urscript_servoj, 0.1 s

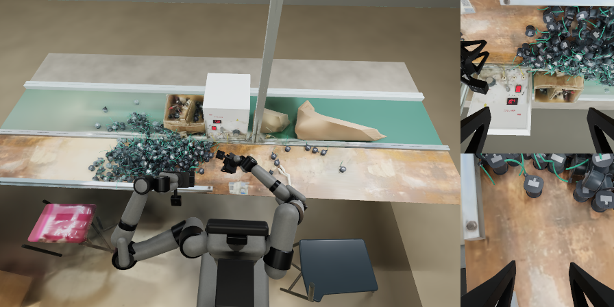R joints -27 20 -44 -106 -3 53 -49, 465 90 107, 11 60 -79, 98 -18 0, 49. L joints 49 80 111 -138 23 -67 -92, 278 257 347, 56 0 -83, -2 100 -1, 89. Camera -178 6 1326, 51 4 -86, 6 -100 -1
servoj([-0.4792, 0.3403, -0.7760, -1.8433, -0.0569, 0.9196, -0.8556]) # right
rq_move(115) # right
servoj([0.8480, 1.3878, 1.9433, -2.4162, 0.3937, -1.1760, -1.5995]) # left
rq_move(3) # left

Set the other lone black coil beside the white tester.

servoj([-0.4891, 0.2920, -0.7951, -1.8070, -0.0712, 0.9327, -0.8477]) # right
rq_move(111) # right
